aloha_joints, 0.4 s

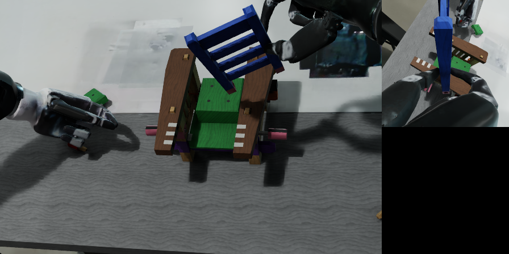R joints -58 -57 41 -17 23 26 21, 446 -108 272, -6 70 -71, 89 36 28, 14, tips 3 93 172, 5 131 183, -7 91 119, -28 92 121, -46 95 119. L joints -76 54 -102 13 -92 18 -7, 456 151 84, -20 -96 -18, 70 -1 -71, 3, tips 14 111 162, 16 142 167, 22 103 108, 41 105 108, 58 110 105. Camera -27 -184 720, 58 25 -77, 16 -97 -19
[-1.327, 0.939, -1.773, 0.230, -1.602, 0.315, -0.117, 0.03, 0.014, 0.111, 0.162, 0.016, 0.142, 0.167, 0.022, 0.103, 0.108, 0.041, 0.105, 0.108, 0.058, 0.110, 0.105, -1.007, -0.994, 0.710, -0.300, 0.395, 0.452, 0.374, 0.14, 0.003, 0.093, 0.172, 0.005, 0.131, 0.183, -0.007, 0.091, 0.119, -0.028, 0.092, 0.121, -0.046, 0.095, 0.119]

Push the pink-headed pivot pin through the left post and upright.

[-1.327, 0.939, -1.773, 0.230, -1.602, 0.315, -0.117, 0.02, 0.014, 0.111, 0.162, 0.016, 0.142, 0.167, 0.022, 0.103, 0.108, 0.041, 0.105, 0.108, 0.058, 0.110, 0.105, -1.282, -1.056, 1.176, -0.276, 0.885, 0.455, -0.022, 0.00, 0.003, 0.093, 0.172, 0.005, 0.131, 0.183, -0.007, 0.091, 0.119, -0.028, 0.092, 0.121, -0.046, 0.095, 0.119]
